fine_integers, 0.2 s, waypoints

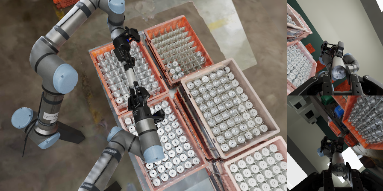R 529 -10 444, 39 91 -14, -60 14 -79, 35. L 565 70 436, -38 -91 14, -44 32 84, 35. Camera 370 -273 1265, 19 24 -95, 78 -63 0
52898,-1012,44446,-14769,8619,1853,3545,56511,7032,43554,12709,-6594,1305,3470

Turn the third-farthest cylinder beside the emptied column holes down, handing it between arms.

52898,-1011,44458,-14762,8606,1850,12,56510,7033,43556,12713,-6607,1320,0
